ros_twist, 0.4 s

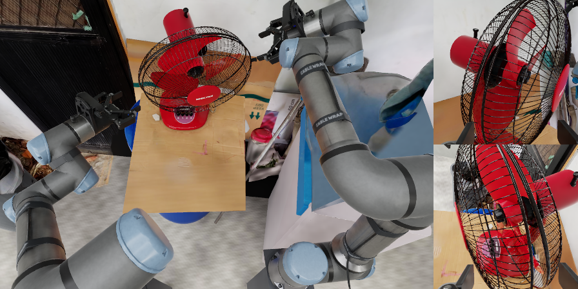R 637 -221 518, 32 74 -59, 94 -16 31, 88. L 505 222 422, 75 -63 -19, -65 -74 -14, 87. Camera -107 -34 1046, 55 -3 -83, -5 -100 0

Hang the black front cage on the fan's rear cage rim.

finished: true
